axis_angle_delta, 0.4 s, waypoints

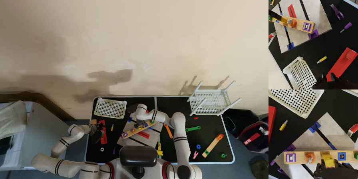R 324 -23 167, 0 0 -100, 44 -90 0, 30. L 321 268 151, 32 -30 -90, -64 63 -44, 18. Camera -12 21 1329, 50 0 -87, 0 -100 0

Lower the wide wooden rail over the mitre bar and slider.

right position: 0.0 -0.1 -1.0; rotation: -0.56 -0.76 0.34 0.5; gripper: 0.0
left position: 0.0 0.0 0.0; rotation: -0.81 -0.13 0.57 0.1; gripper: 1.8
